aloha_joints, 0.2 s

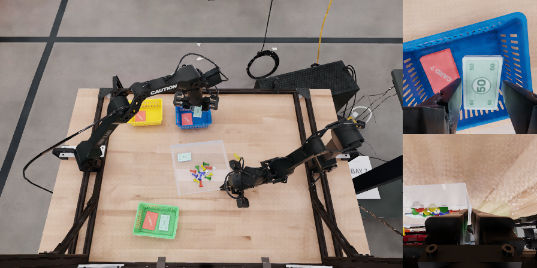R joints 16 102 31 31 5 8, -96 -74 32, -12 77 -63, -99 -13 2, 2. L joints 29 138 126 -73 0 -53, 229 28 82, 3 -7 -100, -16 -99 7, 33. Camera -315 5 1036, 41 1 -91, 1 -100 -1
[0.499, 2.416, 2.204, -1.275, -0.001, -0.920, 0.42, 0.287, 1.779, 0.548, 0.540, 0.092, 0.136, 0.03]

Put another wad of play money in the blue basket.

[0.498, 2.438, 2.195, -1.260, 0.002, -1.037, 0.33, 0.287, 1.779, 0.548, 0.540, 0.092, 0.136, 0.00]
